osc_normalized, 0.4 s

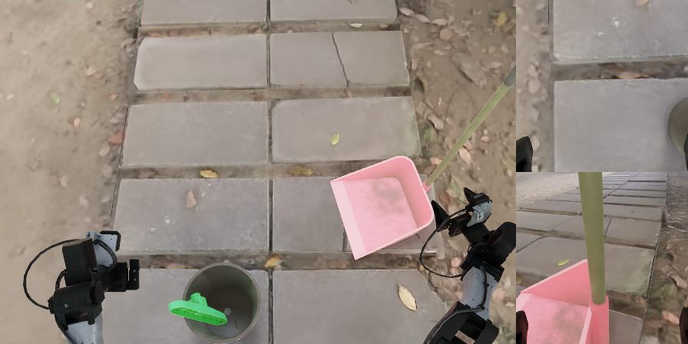R 487 -499 237, 92 37 -15, 37 -93 -1, 97. L 278 355 321, 48 -1 -88, -1 -100 1, 98. Camera 1 -3 1420, 43 2 -90, 1 -100 -2

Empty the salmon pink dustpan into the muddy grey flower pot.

[0.004, -0.003, 0.000, 0.005, -0.005, 0.004, -1.00, 0.000, 0.000, 0.000, 0.000, 0.000, 0.000, -1.00]
